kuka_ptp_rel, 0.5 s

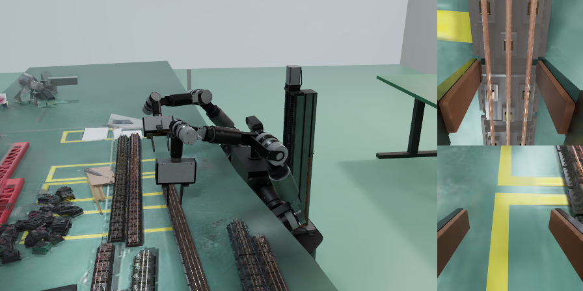R joints 49 99 119 45 36 71 -69, 537 80 81, 1 80 -60, 100 -1 0, 59. L joints 117 -76 -80 -45 4 -103 -74, 537 524 34, 6 -5 -100, -100 -1 -6, 39. Torso joints 0. Base. Camera 718 2123 835, -20 -92 -34, -98 21 0

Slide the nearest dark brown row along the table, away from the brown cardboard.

L: PTP_REL {A1 0.59, A2 2.22, A3 0.84, A4 1.95, A5 1.27, A6 -0.79, A7 2.35}
L: GRIP(0.0)
